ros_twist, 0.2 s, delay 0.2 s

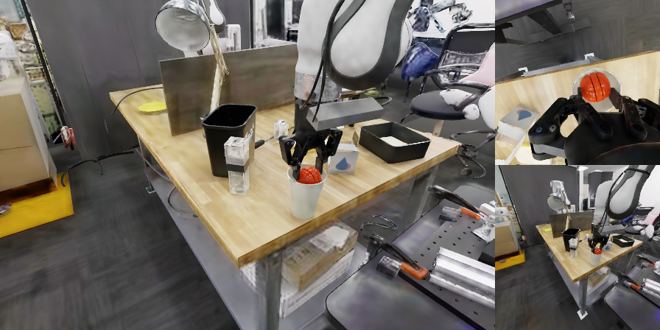R 369 155 115, 0 0 -100, 26 97 0, 53. Camera 9 565 444, 71 -49 -50, -58 -82 -3

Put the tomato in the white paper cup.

twist: {linear: {x: -0.002, y: -0.001, z: 0.000}, angular: {x: -0.01, y: -0.02, z: 0.00}}
gripper: {position: 0.067}
